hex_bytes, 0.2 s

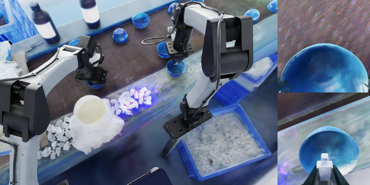R 165 622 507, 0 100 -1, 99 0 16, 16. L -203 693 456, 6 97 24, 97 0 -25, 85. Camera 712, 0 87 49, 100 0 0

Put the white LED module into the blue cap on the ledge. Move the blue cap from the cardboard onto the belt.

809800805800809800FFF8008008008008008002EE
